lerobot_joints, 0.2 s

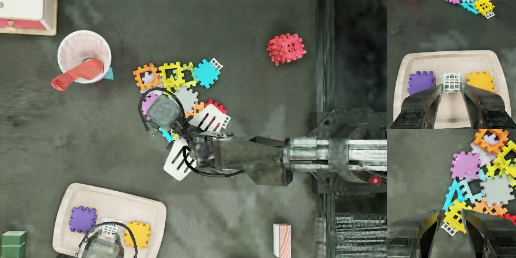R joints -1 10 29 -13 36 46, 31 -68 57, 14 27 -95, 81 -59 -5, 26. L joints -40 32 0 35 76 -128, -172 74 52, 58 -17 -80, -28 -96 1, 26. Camera 13 3 840, 4 -13 -99, 0 -99 13
{"right_j1.pos": -0.8, "right_j2.pos": 9.5, "right_j3.pos": 28.9, "right_j4.pos": -13.1, "right_j5.pos": 36.4, "right_j6.pos": 45.9, "right_grip.pos": 51, "left_j1.pos": -39.5, "left_j2.pos": 32.2, "left_j3.pos": 0.3, "left_j4.pos": 34.7, "left_j5.pos": 76.0, "left_j6.pos": -127.9, "left_grip.pos": 50}

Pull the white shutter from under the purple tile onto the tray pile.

{"right_j1.pos": 2.6, "right_j2.pos": 10.2, "right_j3.pos": 29.5, "right_j4.pos": -18.2, "right_j5.pos": 37.2, "right_j6.pos": 58.1, "right_grip.pos": 61, "left_j1.pos": -39.4, "left_j2.pos": 31.9, "left_j3.pos": 0.3, "left_j4.pos": 34.8, "left_j5.pos": 76.0, "left_j6.pos": -127.5, "left_grip.pos": 80}
